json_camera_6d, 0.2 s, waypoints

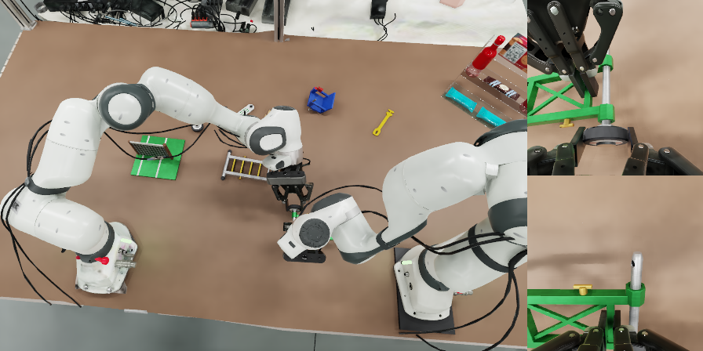R 126 171 1125, 2 9 100, -100 -6 2, 9. L 107 111 1159, 12 90 41, -96 1 27, 48. Camera 1162, 1 -39 -92
{"right": {"position": [0.126, 0.171, 1.125], "rotation": [-0.065, 0.994, -0.092, -0.998, -0.063, 0.025], "gripper": 0.009}, "left": {"position": [0.107, 0.111, 1.159], "rotation": [-0.238, 0.432, -0.870, -0.964, 0.008, 0.267], "gripper": 0.048}}

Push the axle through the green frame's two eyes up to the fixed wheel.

{"right": {"position": [0.126, 0.169, 1.125], "rotation": [-0.071, 0.993, -0.092, -0.997, -0.069, 0.026], "gripper": 0.000}, "left": {"position": [0.106, 0.118, 1.155], "rotation": [-0.237, 0.433, -0.870, -0.964, 0.003, 0.265], "gripper": 0.007}}
